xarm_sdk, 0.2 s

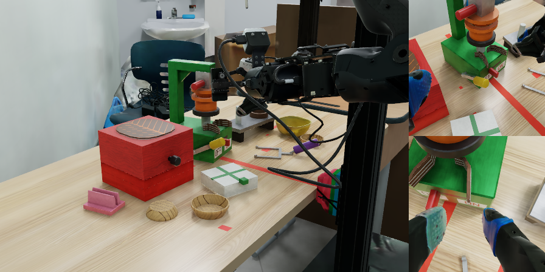R 339 -56 120, 69 28 -67, 37 -93 -1, 28. L 230 124 245, 78 -58 -23, -60 -80 -2, 95. Camera -266 912 470, 56 -75 -34, -80 -60 -1
right.set_servo_cartesian([338.8, -55.9, 120.1, -179.0, -47.8, 20.9])
right.set_gripper_position(247)
left.set_servo_cartesian([229.5, 123.8, 244.9, -175.8, -76.7, -40.8])
left.set_gripper_position(850)

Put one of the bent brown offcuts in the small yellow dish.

right.set_servo_cartesian([353.3, -49.9, 105.3, -179.0, -47.9, 20.9])
right.set_gripper_position(252)
